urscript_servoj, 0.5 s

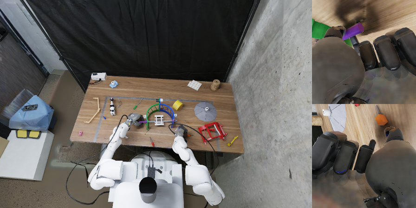R joints -77 -34 -20 -136 -111 7 63, 386 -229 55, 16 -75 -64, -98 -21 0, 31, tips -73 -143 230, -70 -182 230, -31 -138 134, -12 -143 127, 7 -146 125. L joints 66 28 11 -106 48 -3 -21, 494 127 26, 4 -39 -92, 100 8 1, 14, tips -49 158 217, -49 182 219, -18 147 127, 0 153 117, 17 159 112. Camera -125 -11 1378, 51 2 -86, 5 -100 1
servoj([-1.3518, -0.5850, -0.3514, -2.3753, -1.9414, 0.1194, 1.0978]) # right
rq_move(173) # right
set_thumb([-0.073, -0.143, 0.230]) # right
set_index([-0.070, -0.182, 0.230]) # right
set_middle([-0.031, -0.138, 0.134]) # right
set_ring([-0.012, -0.143, 0.127]) # right
set_little([0.007, -0.146, 0.125]) # right
servoj([1.1503, 0.4873, 0.1958, -1.8491, 0.8377, -0.0542, -0.3589]) # left
rq_move(218) # left
set_thumb([-0.049, 0.158, 0.217]) # left
set_index([-0.049, 0.182, 0.219]) # left
set_middle([-0.018, 0.147, 0.127]) # left
set_ring([0.000, 0.153, 0.117]) # left
set_little([0.017, 0.159, 0.112]) # left

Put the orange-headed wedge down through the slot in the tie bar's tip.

servoj([-1.3706, -0.5572, -0.3232, -2.3709, -1.9531, 0.1470, 1.0800]) # right
rq_move(166) # right
set_index([-0.069, -0.181, 0.230]) # right
rq_move(255) # left
set_index([-0.049, 0.182, 0.218]) # left
